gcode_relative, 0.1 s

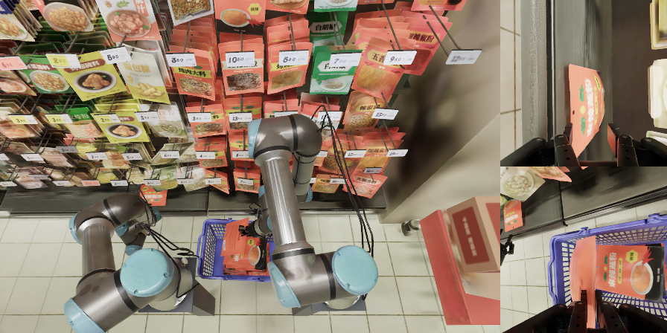R 282 37 462, 8 45 -89, -11 -88 -46, 12. L 510 600 242, 91 1 -42, 42 -1 91, 48. Camera -143 -10 1857, 50 1 -87, -1 -100 -2

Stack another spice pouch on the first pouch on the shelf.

T1 G91 G1 X7.5 Y-19.5 Z8.6 A-2.5 B-3.1 C2.5 S0.0
T2 G91 G1 X-9.9 Y-18.0 Z2.5 A2.0 B1.4 C-0.9 S47.9
